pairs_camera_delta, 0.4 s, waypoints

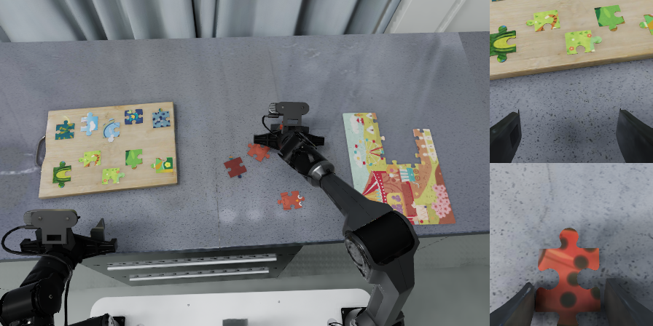R 105 -73 967, -1 -23 97, 100 3 2, 44. L -332 128 759, -5 -38 93, 100 1 6, 69. Camera 859, 3 -41 -91

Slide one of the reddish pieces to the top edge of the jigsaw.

R: position x=+17 y=+0 z=+8 rotation rx=-3.4 ry=+1.0 rz=+3.0 grip=-12 | L: position x=-2 y=+2 z=+15 rotation rx=-4.0 ry=+0.9 rz=-0.5 grip=+1
